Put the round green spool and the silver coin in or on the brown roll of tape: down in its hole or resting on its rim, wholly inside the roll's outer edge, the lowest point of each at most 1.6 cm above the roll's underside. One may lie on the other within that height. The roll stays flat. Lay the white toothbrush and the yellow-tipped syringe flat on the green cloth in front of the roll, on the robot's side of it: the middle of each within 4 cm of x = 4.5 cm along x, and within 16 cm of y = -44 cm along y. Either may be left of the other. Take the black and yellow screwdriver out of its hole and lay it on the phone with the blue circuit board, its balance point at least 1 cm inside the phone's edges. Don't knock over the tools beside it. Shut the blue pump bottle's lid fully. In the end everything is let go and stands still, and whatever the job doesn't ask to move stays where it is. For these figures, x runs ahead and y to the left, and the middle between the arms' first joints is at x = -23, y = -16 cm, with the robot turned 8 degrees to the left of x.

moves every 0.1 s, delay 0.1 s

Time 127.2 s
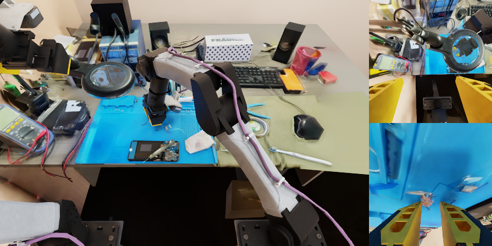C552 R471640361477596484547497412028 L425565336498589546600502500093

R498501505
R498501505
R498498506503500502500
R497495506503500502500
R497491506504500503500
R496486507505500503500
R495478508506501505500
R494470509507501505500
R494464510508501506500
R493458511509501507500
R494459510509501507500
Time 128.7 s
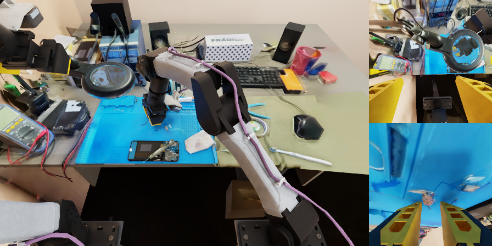C552 R470640361476596486547499412029 L425565336498589546600502500093

R494461509508501506500
R494463508508501506500
R496471506506500504500
R498483504504500503500
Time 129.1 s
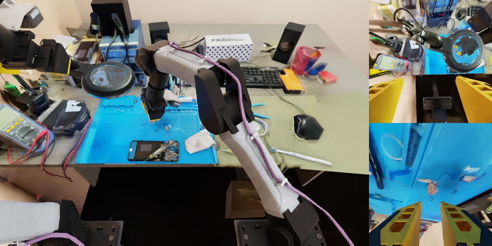C552 R469633363472595490547505412029 L425565336498589546600502500093

R500497501
R500504500
R500505499
R501503500
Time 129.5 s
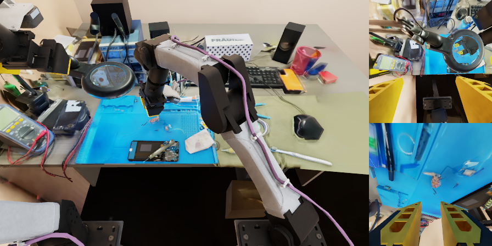C552 R468629364470595493547508412029 L425565336498589546600502500093

R501503500
R501503499
R500502499
hold
hold
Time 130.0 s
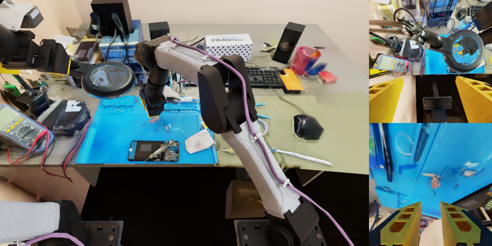C552 R469630363470595493547508412029 L425565336498589546600502500093

hold
R507490498
R514482495
R528469488500498498500
R540457485502495498500
R554460480506486493500
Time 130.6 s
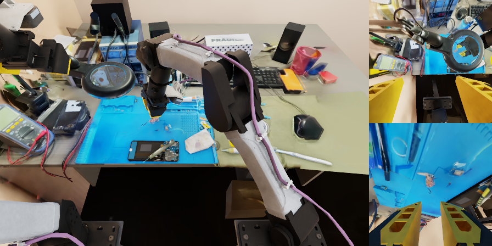C552 R472626361471595492548507413029 L425565336498589546600502500093

R564471473508478488500
R569485467509471483500
R570493466510468480500
R571495469511467479500
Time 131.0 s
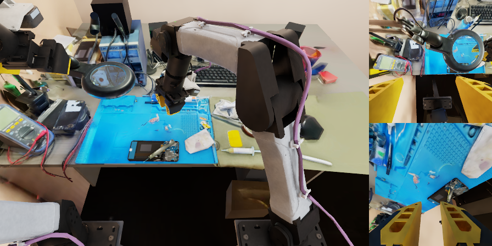C552 R488615352478597494564510424029 L425565336498589546600502500093

R570493473512466480500
R562492480512470482500
R553493486512474485500
R540496494510480488500
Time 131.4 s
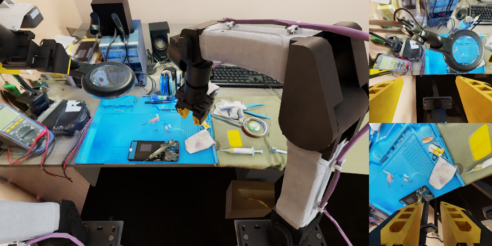C552 R507612340494600499585505447029 L425565336498589546600502500093

R531499498508484489500
R520500504506490492500
R514502505504494494500
R510502506503497495500
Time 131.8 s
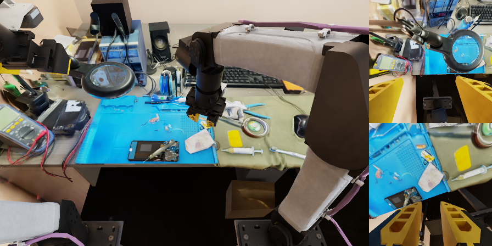C552 R514611338500600505592502461029 L425565336498589546600502500093

R509501505503498496500
R509501505503499496500
R509501505502500496500
R507500504502500497500
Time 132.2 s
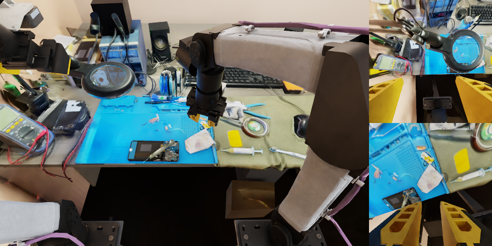C552 R515612338501600506593501463029 L425565336498589546600502500093

R505500503
R502500501
hold
hold
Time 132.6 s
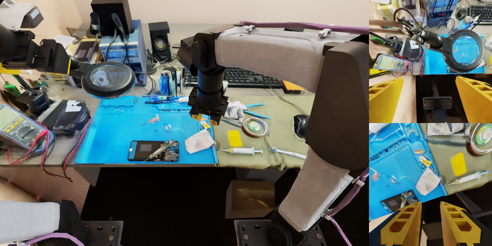C552 R516612339504600507593499463029 L425565336498589546600502500093

hold
hold
hold
hold
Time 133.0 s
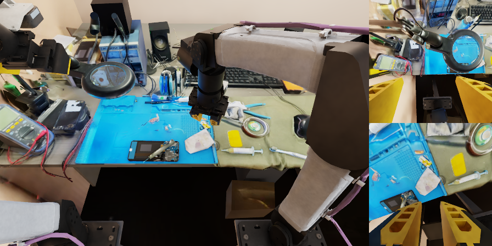C552 R516612339504600508593499463029 L425565336498589546600502500093

hold
hold
hold
hold
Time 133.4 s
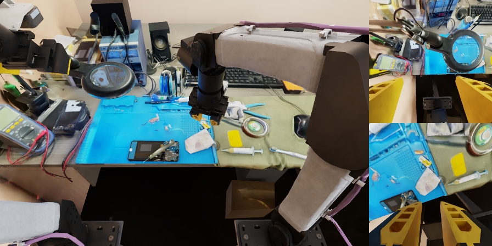C552 R516612339504600508593499463029 L425565336498589546600502500093

hold
hold
hold
hold
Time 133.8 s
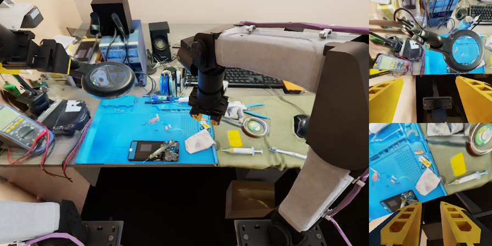C552 R516612339504600508593499463029 L425565336498589546600502500093

done
